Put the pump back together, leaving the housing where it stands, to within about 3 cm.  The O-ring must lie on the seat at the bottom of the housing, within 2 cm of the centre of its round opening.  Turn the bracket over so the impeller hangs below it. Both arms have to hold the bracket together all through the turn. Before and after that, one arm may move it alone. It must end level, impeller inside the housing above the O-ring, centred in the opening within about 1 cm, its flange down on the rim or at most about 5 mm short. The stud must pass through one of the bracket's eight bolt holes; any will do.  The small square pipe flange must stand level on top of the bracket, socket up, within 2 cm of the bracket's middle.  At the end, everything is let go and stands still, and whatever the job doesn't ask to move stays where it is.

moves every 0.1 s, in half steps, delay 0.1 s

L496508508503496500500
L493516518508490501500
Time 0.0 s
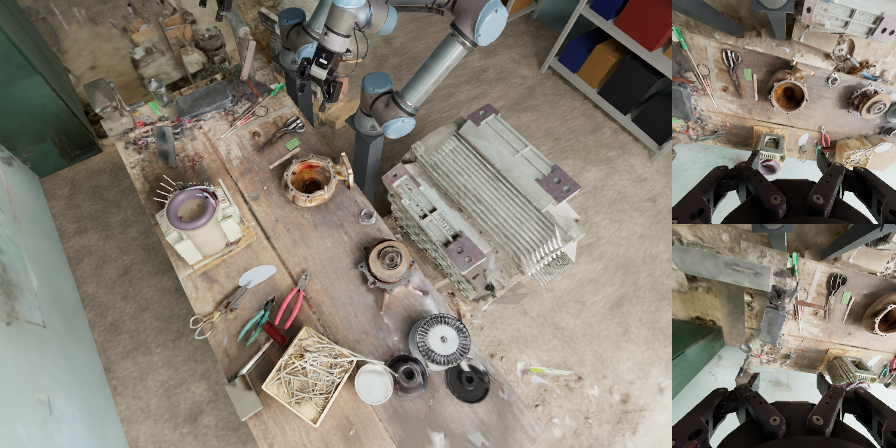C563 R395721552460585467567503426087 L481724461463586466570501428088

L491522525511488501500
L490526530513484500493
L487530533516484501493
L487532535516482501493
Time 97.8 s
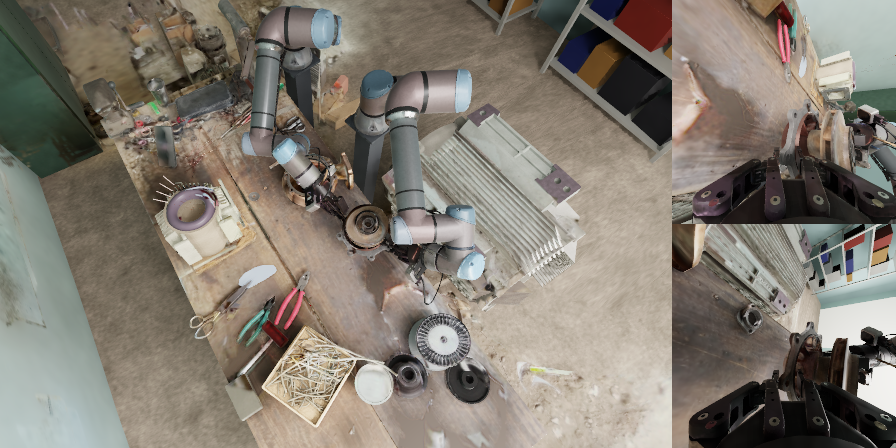C563 R512797404563560452547420462031 L541795383437562547451421537028

R517400575488524491490 L484406548506526508490
R518396579487526490490 L483402551506528508490
R518394582487528490490 L483398553506530508490
R517394585487528490490 L480398559508530507490
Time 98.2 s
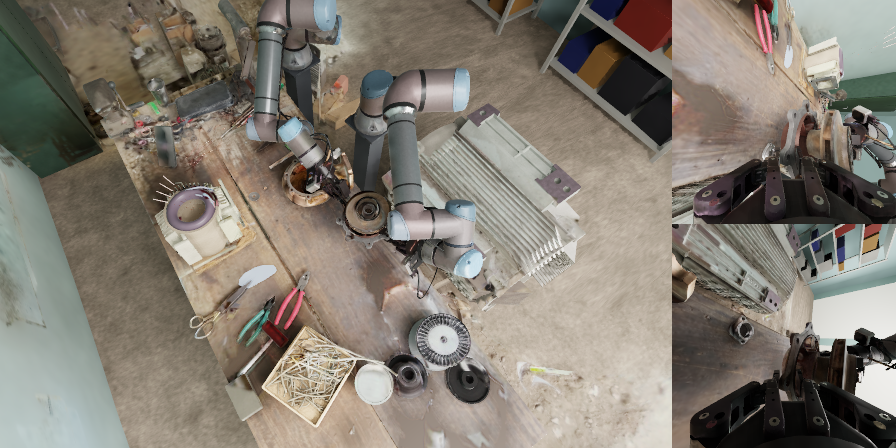C563 R513787413560556443540417460029 L540785388441559556457419540027

R514396587486528488490 L478400560509530508490
R511404590484528489490 L473408564509530508490
R507412591484528489490 L470414566509528508490
R502428582485524491490 L471430560509524508490
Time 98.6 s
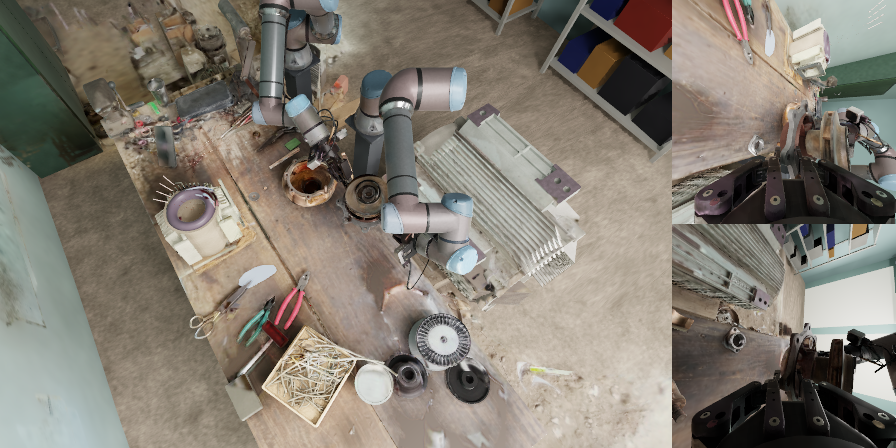C563 R514777423554551434532414460026 L538774395447555564465417543025

R499442574487520493490 L472444555509520505490
R497446575487518493490 L472452552509518505490
R497446575484518492490 L472454552509518505490
R494440588483522491472 L469456554509516505490
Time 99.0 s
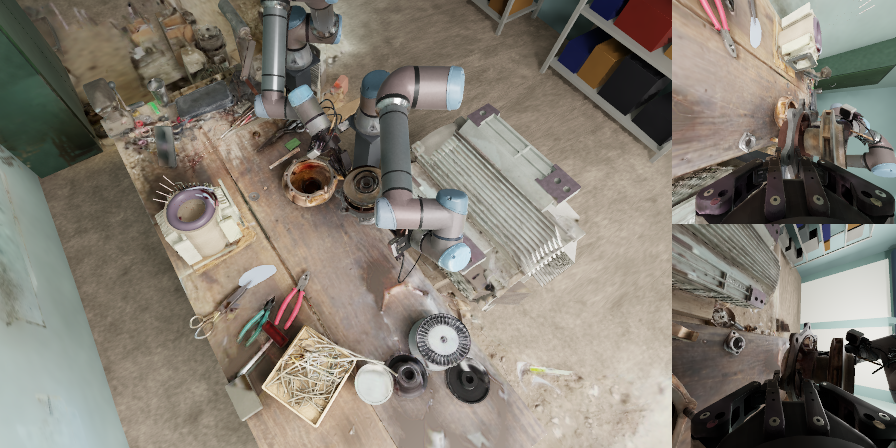C563 R514774428551549430528413460027 L536770399451552570470415543023

R494446580484518492472 L474466548508516507490
R490462566485516494477 L468466557510518507478
R492472552488512494479 L470468553509516505479
R491478547489510496479 L472478549508512504480
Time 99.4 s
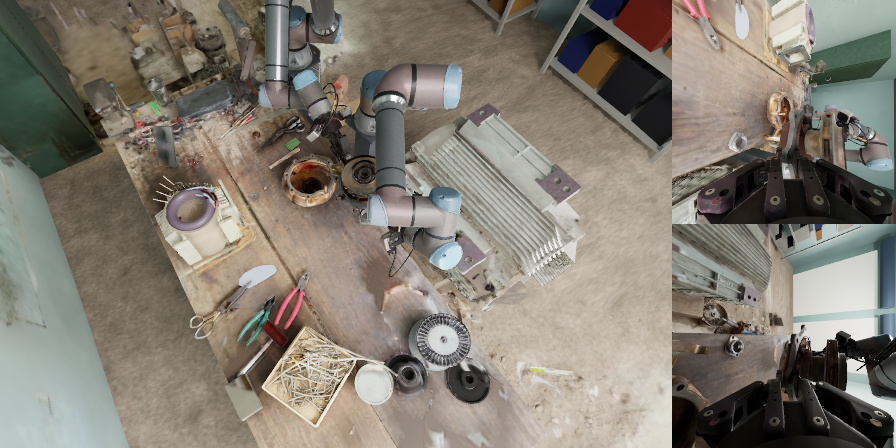C563 R513769438547543423522410463020 L533767404454550574474413542021

R490482546489510496479 L471484548508512504490
R488484547489510496490 L471486548508510504490
R487480545489508496490 L472486542508510504490
R481480557486512495490 L466486551511512504490
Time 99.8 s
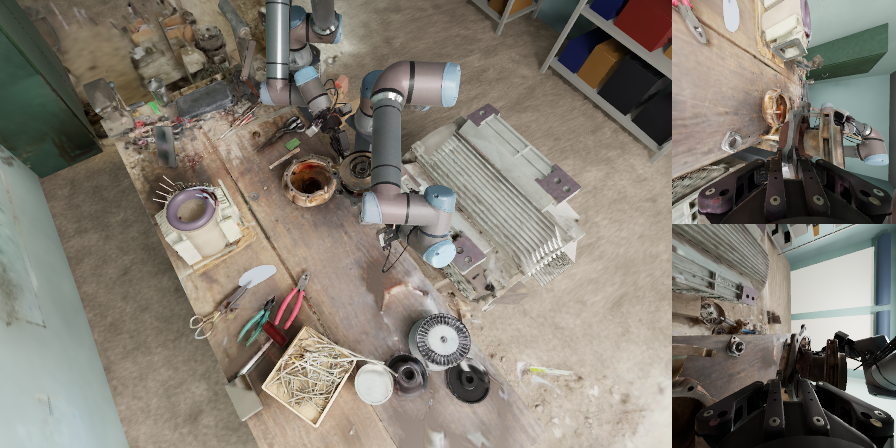C563 R512769441545542421520409463020 L531766407456548576476412542020

R480480566484514495490 L459486562512514506490
R479478561484512495490 L461486561509512505490
R484484548486510495490 L469490549508510504490
R485488542486508495490 L471492545508508504490
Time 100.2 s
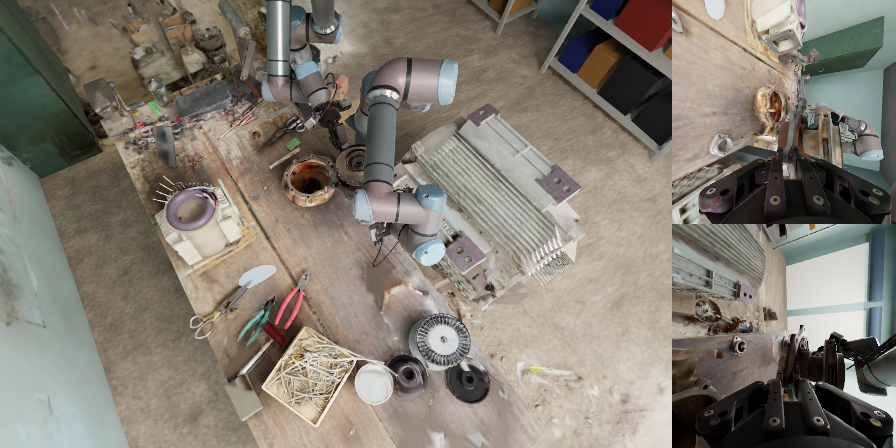C563 R510768448542537417516407467019 L527766412459544580480410540019

R485488542489508496490 L473492544508508504490
R483488543489508496490 L472492542508508504490
R485488539490508497490 L475492537507508502490
R483488543489508496490 L474490538508508504490
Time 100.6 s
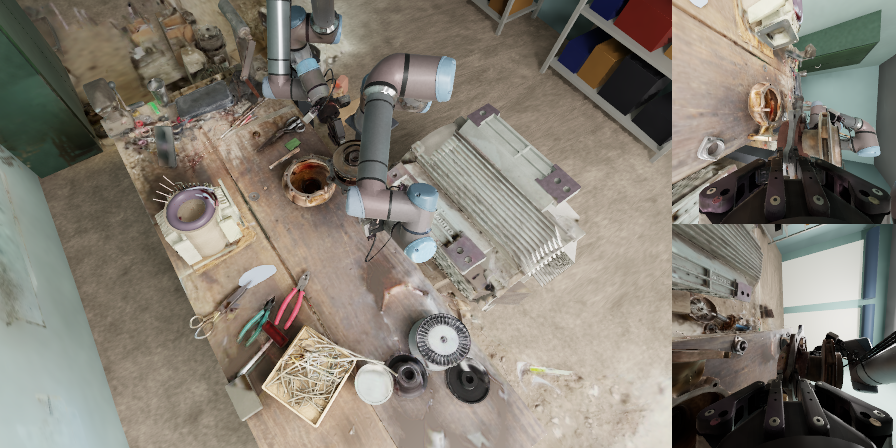C563 R509769452540534415514406469019 L525767416461542582483409538018

R500500500500500500490 L500500500500500500490
R500500500 L500500500
R504496489 L506498495
R504496489 L506498495
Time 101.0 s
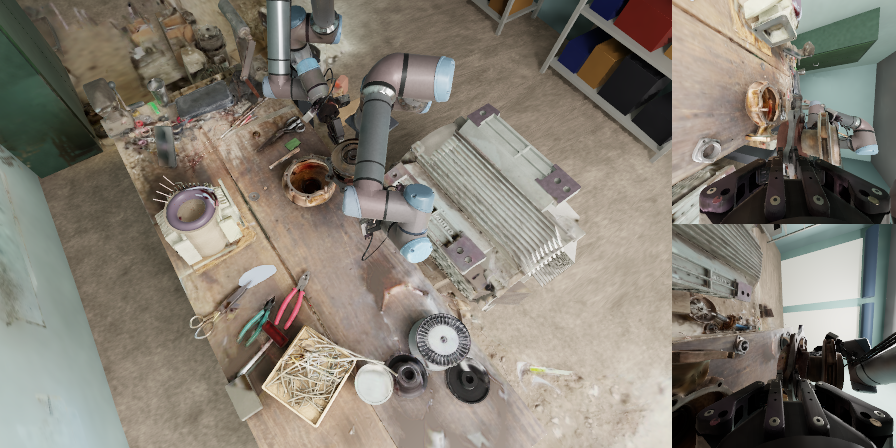C563 R508770453540534415513406469019 L523767417462541583484409537017

R502494493 L504496499
R502494496 L503494500
R502492499 L501494502
R502492499 L500492503
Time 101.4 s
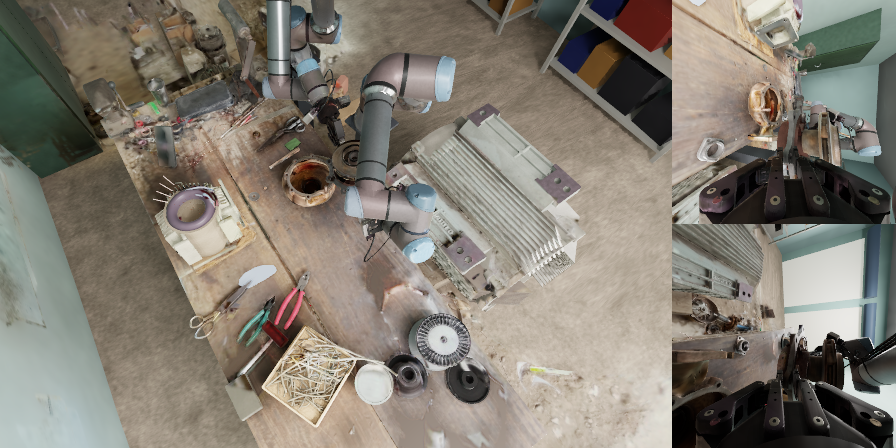C563 R508770452540535415514406468019 L524767416462542582483409538018

R500492500 L500492503
R500492500 L500492503
R500492500 L500492503
R498490504497500500490 L498490507
R498488507494502499490 L496488511503502500490
R495486516492504499490 L492486519504504502490
R491484525490504497490 L487484525506506501490
R487484533489506499490 L483484533507506502490
R485482539488508497490 L479484539508508501490
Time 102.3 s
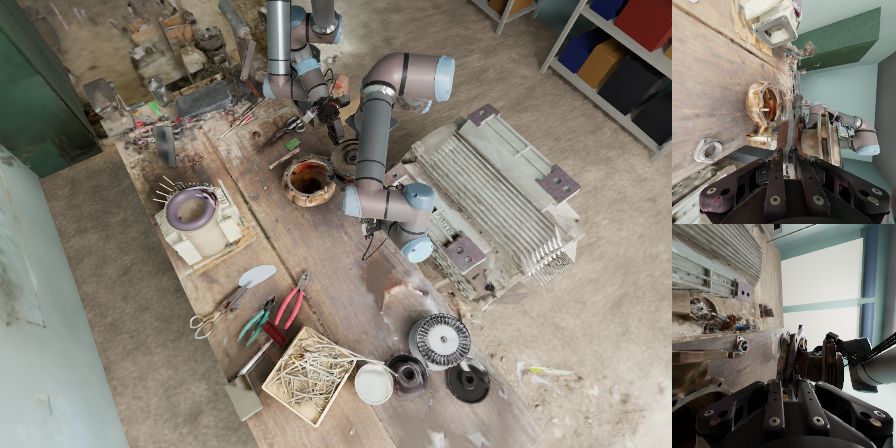C563 R508770454539533414513406469019 L523767418462541583484409538017

R485482537488508497490 L478484537507506502490
R482482539488508497490 L478486540508508504490
R483484541488508497490 L476486541508508504490
R483484543488508497490 L475486542510508503490
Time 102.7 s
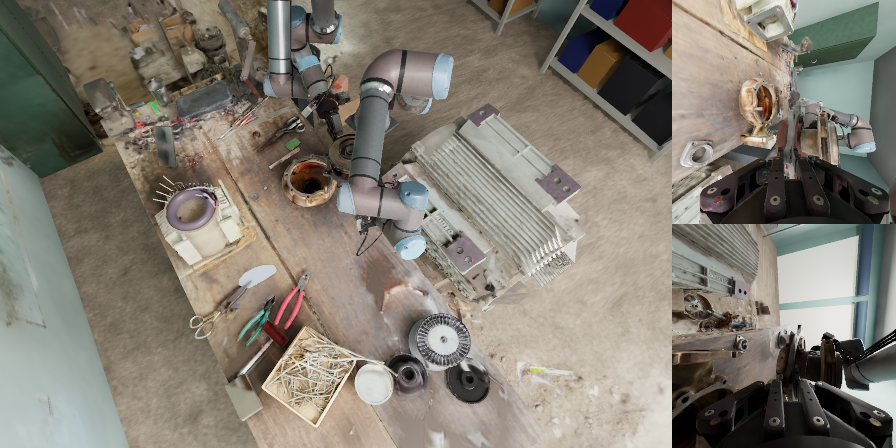C563 R506769458537529412511404473018 L521766422465538585486408535016

R486486534490508497490 L478488534507506502490
R484486535490508497490 L480488536507506502490
R485486537489508499490 L478488537507506502490
R483486541488508497490 L476488541508508501490
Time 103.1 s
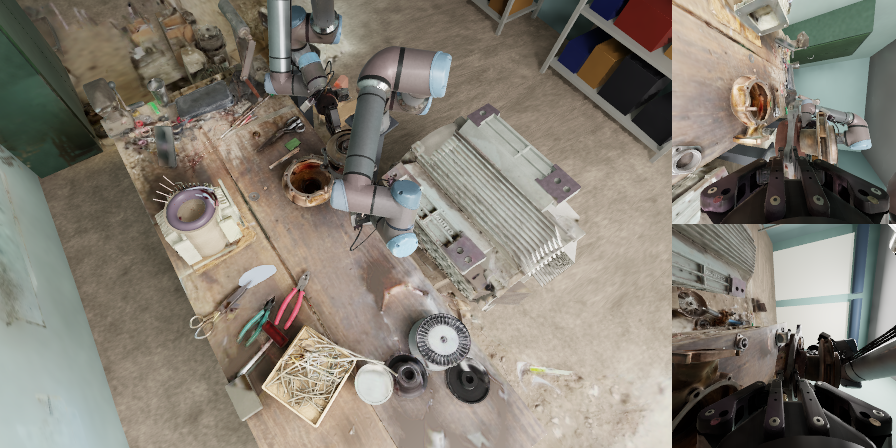C563 R505769463534526410509403476017 L518766426467535587488406533016

R486486531489506499490 L480488533507506502490
R486488534489506499490 L478490534507506502490
R486490534490508497490 L477492536507508502490
R485494539490508497490 L475492540508508501490
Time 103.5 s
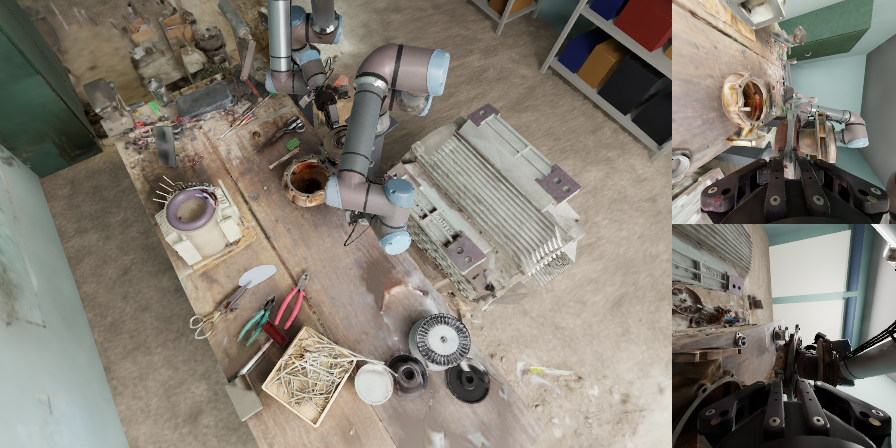C563 R503768467532522408507402479016 L516765430469533589489406531015

R486494534492508499490 L478492534507506502490
R487496535490508497490 L478492537507508502490
R485496537490508497490 L478494537507508502490
R485498539490508497490 L475494540508508501490
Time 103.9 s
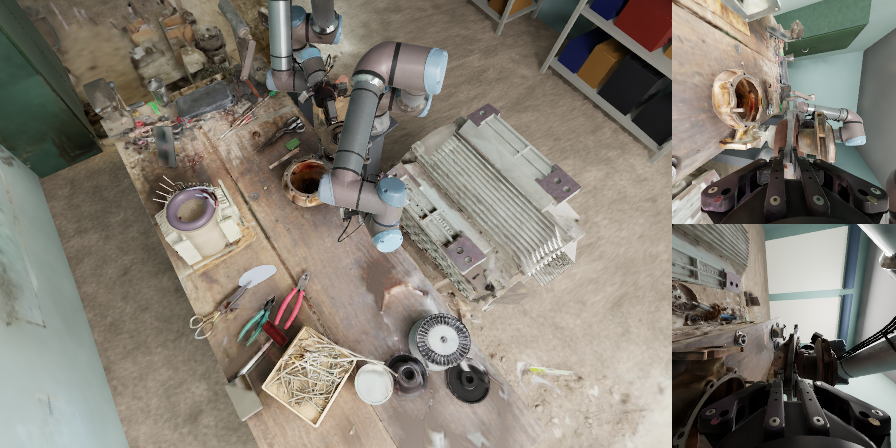C563 R502768471529519406506402482016 L513765433472530591491405529015

R486496534492506499490 L478494534506506501490
R487496535492506499490 L477494536508506501490
R485496537492508499490 L476494538507506502490
R485498539489508499490 L475494540508508501490
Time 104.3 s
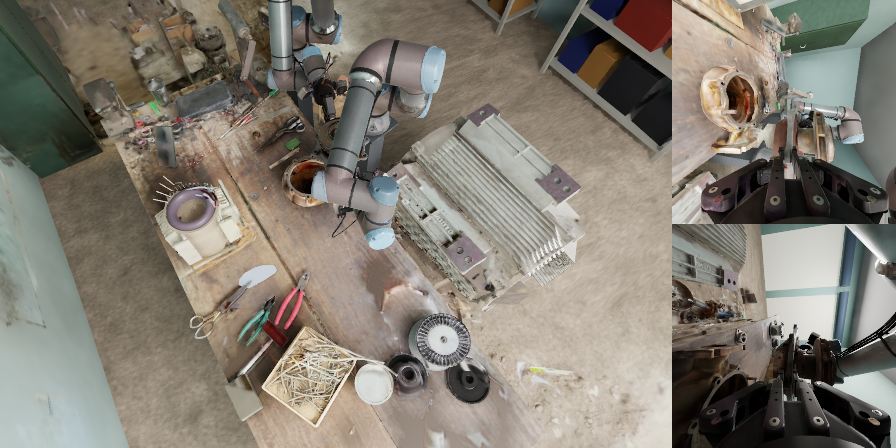C563 R500768475527516405504401485015 L510765437475528593492404527014

R486498534490508497490 L478494534507506502490
R487498535490508497490 L478494537507508502490
R486498538490508497490 L478494537507508502490
R485498539490508497490 L475494540508508501490
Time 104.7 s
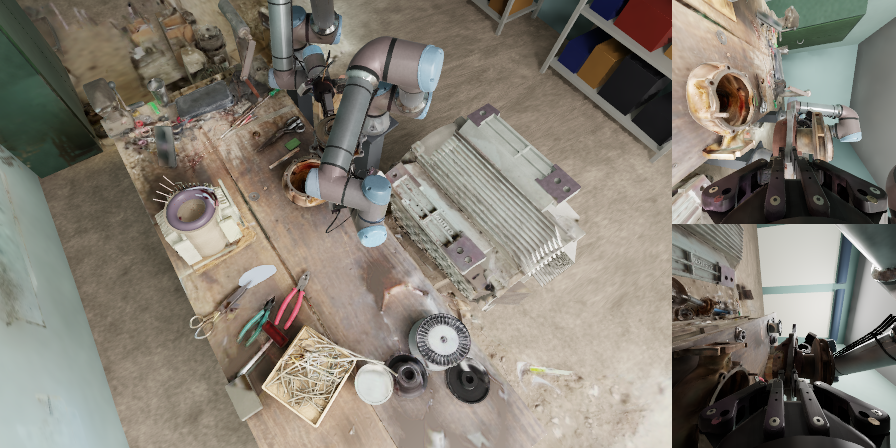C563 R498769480523512404503401488015 L508766441477525594494403525013

R488496534492506499490 L478494534506506501490
R487496535492506499490 L477494536507506500490
R487496535490508500490 L478496537506506501490
R485498539490508500490 L475496540508508501490
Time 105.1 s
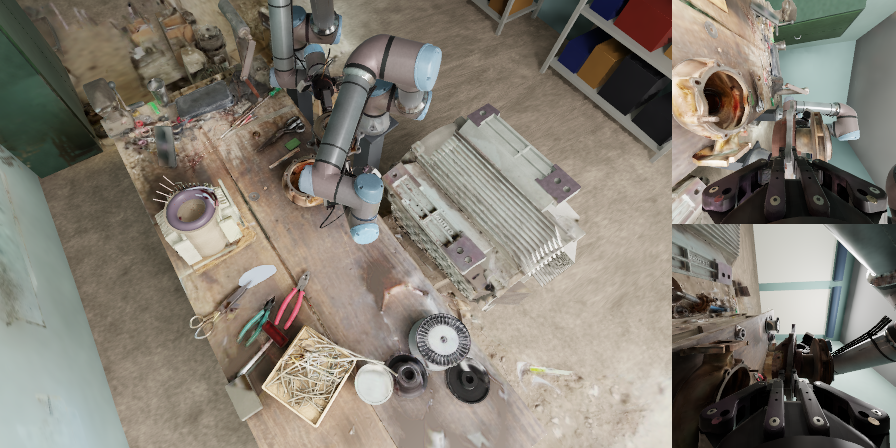C563 R497769484521509403502400491014 L505766445480523595495403522013

R487498533492506499490 L478496534507506502490
R488498534492506499490 L478496534507508502490
R487498535492508499490 L478494537508508501490
R485498539490508497490 L475494540508508501490
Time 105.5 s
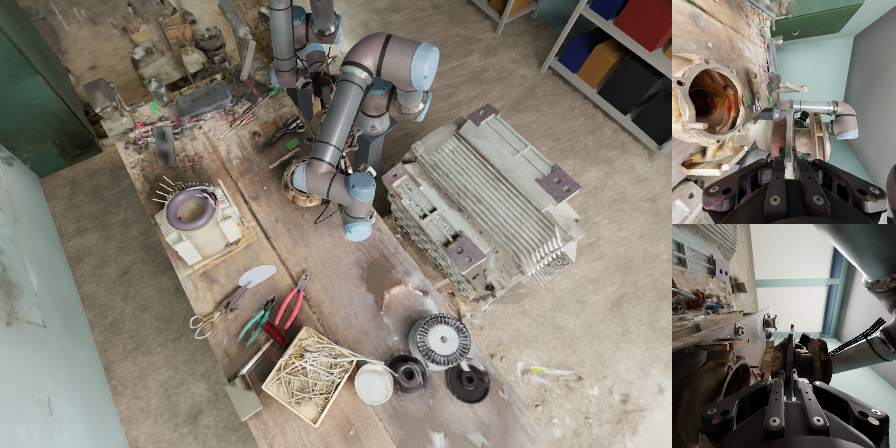C563 R495770488518506402501400494013 L502766449483520596497402520012

R487498533492508499490 L480494533507506500490
R488498534492508499490 L480494536507506500490
R488498537490508500490 L478494537507506500490
R500500500500500500490 L500500500500500500490
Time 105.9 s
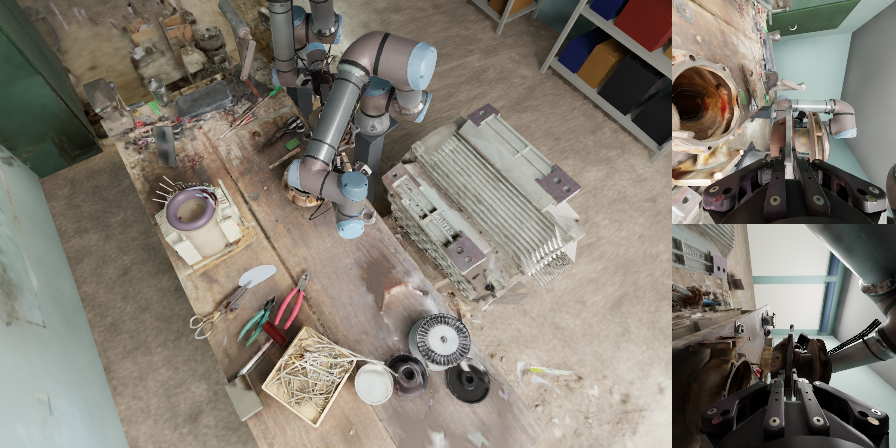C563 R494770491515503401501400497013 L500767453485518597497402518012

R500500500500500500490 L500500500
R504500492 L504498495
R504498492 L509496488
R502496496 L507496492
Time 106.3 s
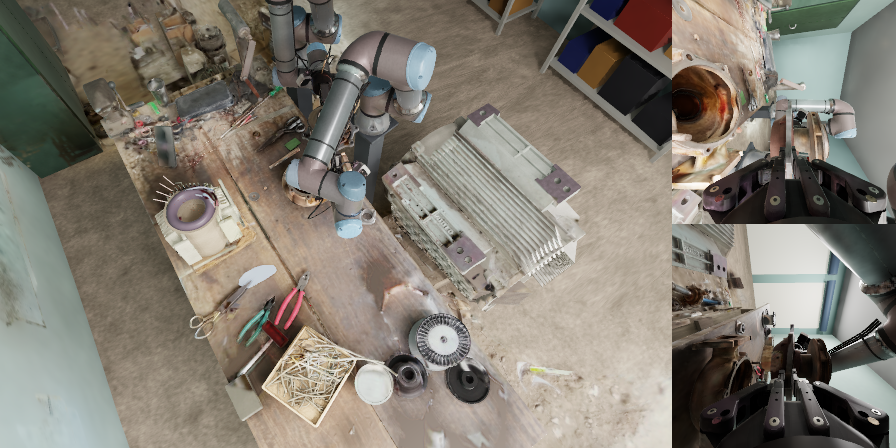C563 R494771492515504401501400497013 L499767453486518597497402517011

R500494497 L507494492
R500494500 L505496496
R500494500 L505496496
R500494500 L503496498
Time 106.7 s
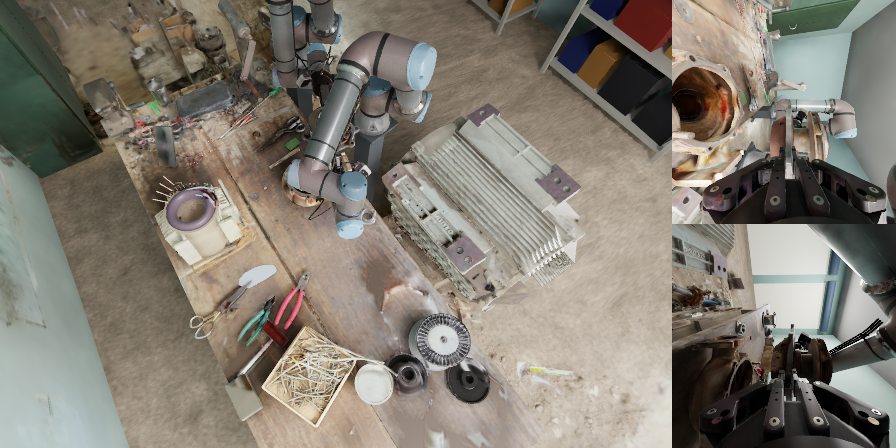C563 R494771491515504401500400496013 L500767452486518597497402518011

R500492503 L503496498
R500492503 L502496499
R500492503 L502496499
R499492506 L501496502503500500490
R499490508494500499490 L499496506
R499490511492502499490 L499494508506502501490
R497488512490502500490 L496494511507502500490
R495490514490502500490 L496494511507502500490
R497492512492502499490 L497494510507500500490
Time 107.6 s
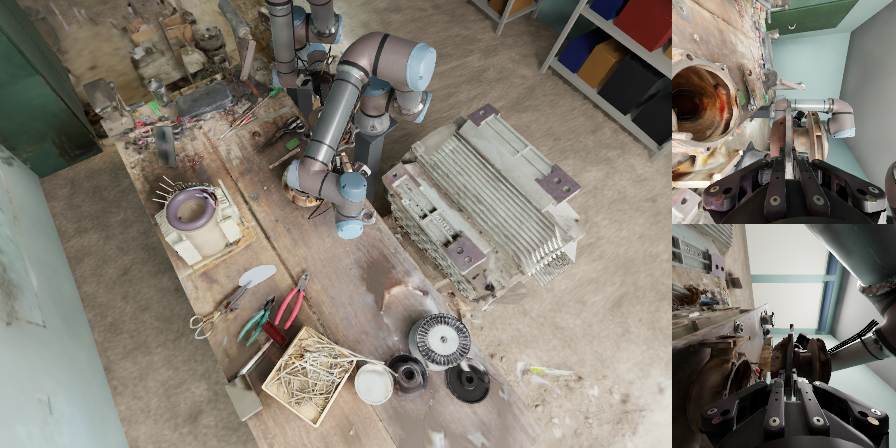C563 R494771492515502401500400498013 L500767453486517598498401517011

R499492511492502499490 L497494510507500500490
R499492511492502499490 L497494510506500501490
R499492511492502499490 L497494510506500501490
R499492511492500499490 L497494510506502501490
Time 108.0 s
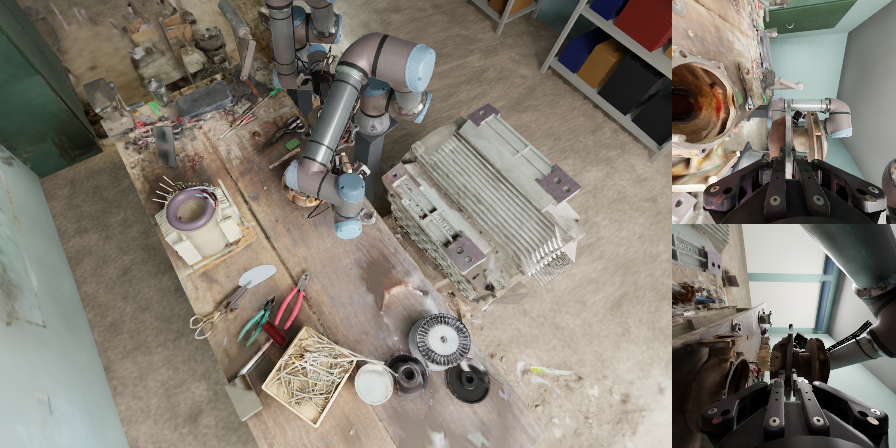C563 R493770493514499401500400501012 L499766454486514598498401514011

R497492510492500499490 L497494510506502501490
R499492508494500499490 L496496508
R497492510494500499490 L496496508506500501490
R497492510494502499490 L497496510
